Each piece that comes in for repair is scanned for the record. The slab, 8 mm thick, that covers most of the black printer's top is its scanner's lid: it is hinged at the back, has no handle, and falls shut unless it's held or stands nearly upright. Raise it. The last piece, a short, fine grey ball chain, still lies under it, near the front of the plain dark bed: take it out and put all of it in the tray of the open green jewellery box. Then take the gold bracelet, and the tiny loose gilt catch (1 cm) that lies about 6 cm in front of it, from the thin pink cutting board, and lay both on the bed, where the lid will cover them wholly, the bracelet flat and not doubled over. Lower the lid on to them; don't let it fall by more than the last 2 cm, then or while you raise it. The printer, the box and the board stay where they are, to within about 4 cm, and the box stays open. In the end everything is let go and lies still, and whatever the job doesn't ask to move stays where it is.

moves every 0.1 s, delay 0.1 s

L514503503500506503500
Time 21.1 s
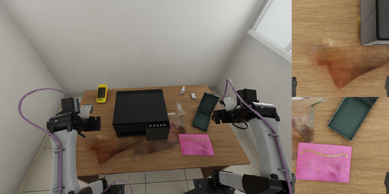C548 R602653343498589545600499506090 L425651333496588548600500508090

L529506507499513507500
L529506507500513507500
L529505507501513509492
L528505508501513510492
L523503507501511509495
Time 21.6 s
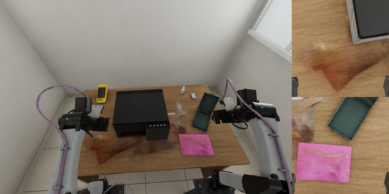C548 R602653343498589545600499506090 L436654336499588547599506490085

L527504508501513509495
L527507510500514511495
L524508509500512510500
L527509510500514511495
L528508511500514512500
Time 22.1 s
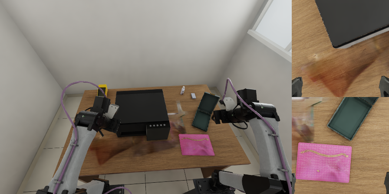C548 R602653343498589545600499506090 L450656339500588547594516470077

L523506510500512510500
L528507511500514510500
L529503512502515511500
L524500511503513509500
L530499512503515509492
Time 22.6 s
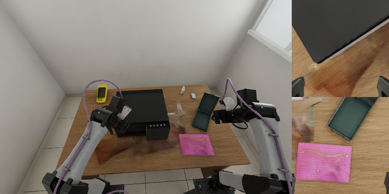C548 R602653343498589545600499506090 L462662342499590544583525451074

L531498514503516510492
L526497513503513509495
L531500513502515510495
L532500512502516510495
L527498511503514509500
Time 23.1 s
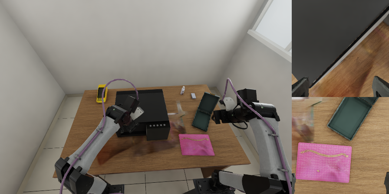C548 R602653343498589545600499506090 L476664346498590544567534434062

L530501511502516509495
L532501512502517510500
L528499512502514509500
L532502510501516510500
L532502510501517511500
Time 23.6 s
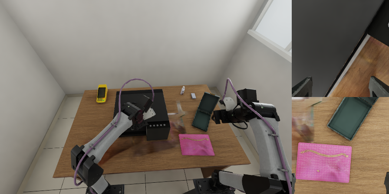C548 R602653343498589545600499506090 L488667349499590544550539423057

L527501509501515510500
L527503508501516510491
L524504507500515511491
L525502508500515510495
L517502504500511508500
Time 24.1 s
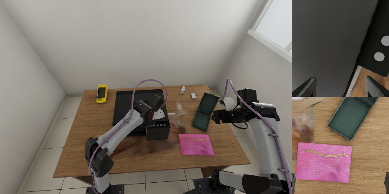C548 R602653343498589545600499506090 L501669354499589545530543415049

L512502502500509508500
L509501502500508508500
L512500503500508507500
L511502502499507506500
L508503501499506506500
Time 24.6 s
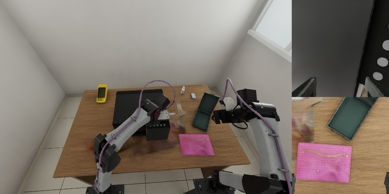C548 R602653343498589545600499506090 L508670355499589545517545412049

L506502501499505506500
L507502501499505506500
L507502501500505505500
L505502500500504505500
L502501499500503504500
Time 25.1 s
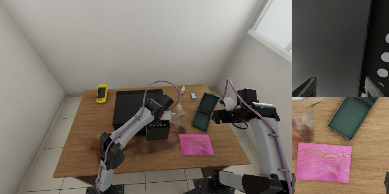C548 R602653343498589545600499506090 L512671356499589545509545411049

L501500500500502504500
L500500500499501503500
hold
hold
L498501499
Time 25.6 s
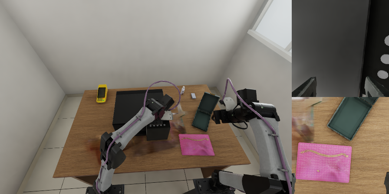C548 R602653343498589545600499506090 L512671357498589545507545411049

hold
hold
hold
hold
hold
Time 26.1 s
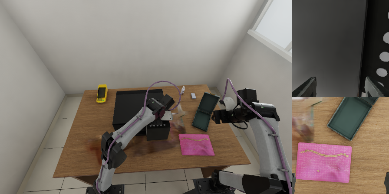C548 R602653343498589545600499506090 L512671356497590544506544411049

hold
L502504500
L502507500
L502507500
L502510500
L502511500
L502511500
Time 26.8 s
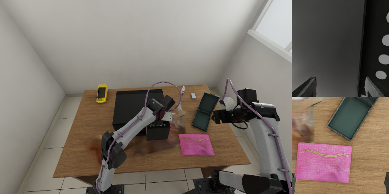C548 R602653343498589545600499506090 L512673356497590544506544410049

L501510501
L501508502
L500507502
L500507502
L499506502
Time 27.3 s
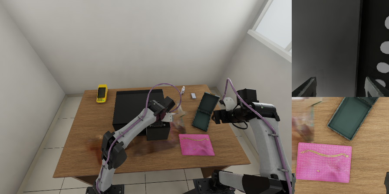C548 R602653343498589545600499506090 L513675356497590544505544410049

L499504501
L498502501
L498502501
L498502501
L498502501
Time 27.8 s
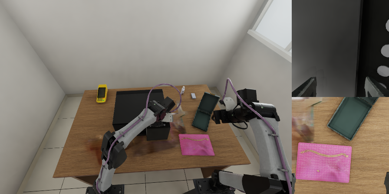C548 R602653343498589545600499506090 L513676357497590544505544410049

L498501500
hold
L499498500
L500496500
L500496500
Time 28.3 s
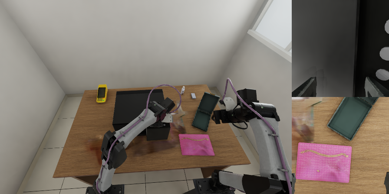C548 R602653343498589545600499506090 L513677357496590544505544410049

L500496499
L500496499
L500497503
L499498507
L500498506
L500498509
L501499511
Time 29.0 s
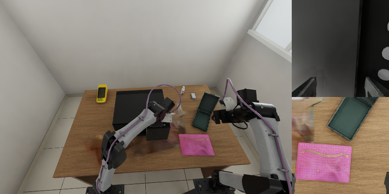C548 R602653343498589545600499506090 L513677357497590544505544410049

L501499511
L502504509
L503509506
L503511505
L503513506
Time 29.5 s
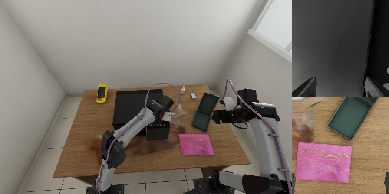C548 R602653343498589545600499506090 L512675359498589545506545411049

L503513506
L503513506
L502512505
L502512505
L502511505
L502509505
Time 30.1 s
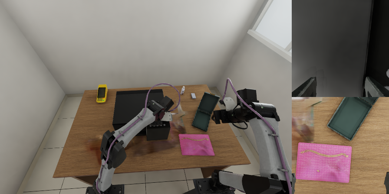C548 R602653343498589545600499506090 L513677359498589545505545411049

L501507505
L500505505
L501505505
L501505505
L500505505
L500504505
L501504505
L501505505
L500504505
L500504505
L501504505
L500500508
L500495511
L500491512
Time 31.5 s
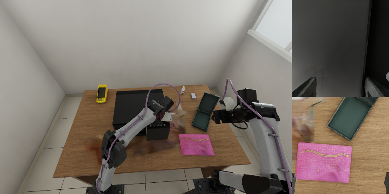C548 R602653343498589545600499506090 L513678359497590543505543410049

L500486513503498500500
L500482514504498499500
L500478514506498498500
L500478514507498498500
L500478514508498497500
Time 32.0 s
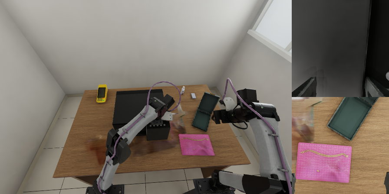C548 R602653343498589545600499506090 L513678359495593537504538407049

L500478514509498497500
L500478514509498496500
L500478514509498496500
L500478514509498496500
L500479514509498496500
L500481514509499497500
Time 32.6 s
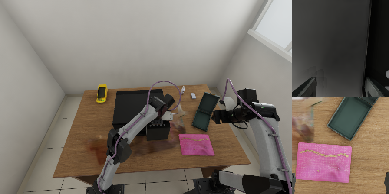C548 R602653343498589545600499506090 L513677359495593537504537407049

L500483514509499497500
L500484514509498497500
L500484513509498497500
L500484514509498497500
L500484514509498497500
L500484513509498497500
L500484513509498497500
L500484514509498497500
L500484514509498497500
L500484513509498497500
L500500500500500500500
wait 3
L500495506505499498500
L501491512509498497500
L501488512509498497500
L501481513509498496500
L500477513509498496500
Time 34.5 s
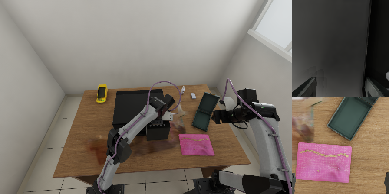C548 R602653343498589545600499506090 L513678359495593537503537407049

L501474514509498496500
L501472514509498496500
L501474515509498497500
L501487514507498498500
L501498513506498499500
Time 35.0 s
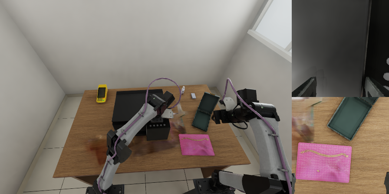C548 R602653343498589545600499506090 L513671359497592540504540408049

L501506512506498500500
L501507512506498500500
L501502513507498499500
L501494513508498498500
L501491513508498498500
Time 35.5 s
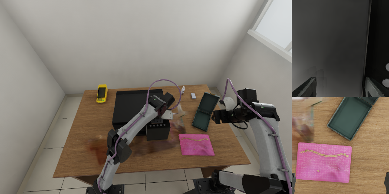C548 R602653343498589545600499506090 L513674359496592538504538408049

L501490513508498498500
L501490513508498497500
L501490513508498497500
L501490513508498498500
L501490513508498498500
L501490513508498497500
L501490513508498497500
L501490513508498498500
L501490513508498498500
L501490513508498497500
L500485518511498498500
L500481523514498498500
L500480522517498498500
L501479521520498498500
L500477521523498498500
L500473520525497497500
L500469519526497497500
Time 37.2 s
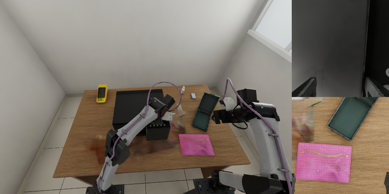C548 R602653343498589545600499506090 L513676359495591541502542409049

L500467519527497497500
L500467518527497497500
L500466518527496496500
L500465518527496496500
L500464517528496496500
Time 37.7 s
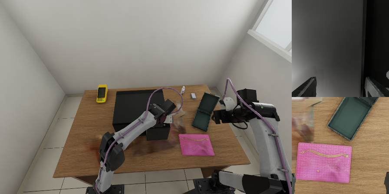C548 R602653343498589545600499506090 L513676358495583555499555416049

L500463516529496495500
L500461516530496495500
L499460515531496494500
L499459514531495494500
L499457513532495494500
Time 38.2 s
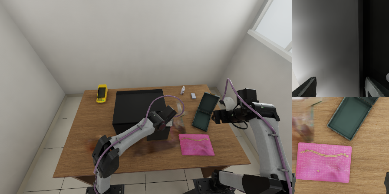C548 R602653343498589545600499506090 L514675358495573568496568427049

L499456512533495493500
L499459509534495493500
L499461506533495492500
L499468505528495492500
L500476502522497494500
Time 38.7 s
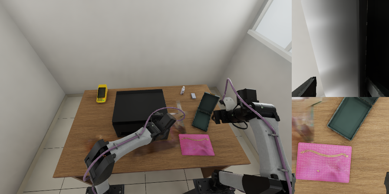C548 R602653343498589545600499506090 L513671360494550586497586449049

L500483502514499495500
L501488500508501497500
L501491500504502498500
L501497500502502499500
L501499501
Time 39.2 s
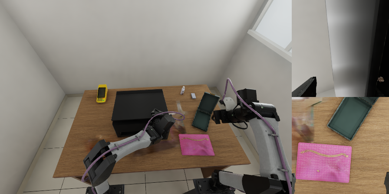C548 R602653343498589545600499506090 L513667364493536593502593464049

L501502498
L502506494498503501500
L502508493497503501500
L502509492497503501500
L502509492497503501500
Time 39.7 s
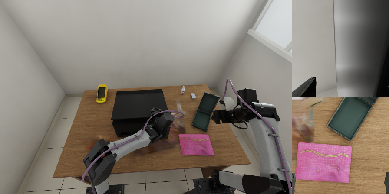C548 R602653343498589545600499506090 L513665365492533594503594467049

L502507493497503501500
L503504494497503501500
L502501495498502500500
L501500496
L500499497
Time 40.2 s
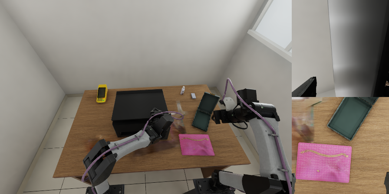C548 R602653343498589545600499506090 L513668364493536593502593464049

L500498497
L500498498
L500498499
L500497499
L500497499
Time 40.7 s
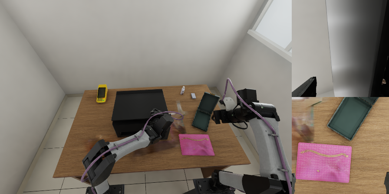C548 R602653343498589545600499506090 L513668364494537593502593463049

L500497500
hold
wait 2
R489500503502495502491 L489489502499500500500
R479500505505489503491 L478480503
R474500506506487504495 L472475504498500500500
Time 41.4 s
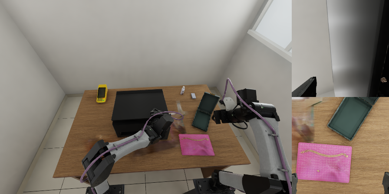C548 R601653343497589545600499508084 L512666363495537593502593463049

R470499507507484505491 L467472507
R468497509509483506491 L464475510497499503500
R470497509508484506495 L468481510496500503500
R468497509509483506491 L469477512497500503500
R467496509509482506491 L470470514
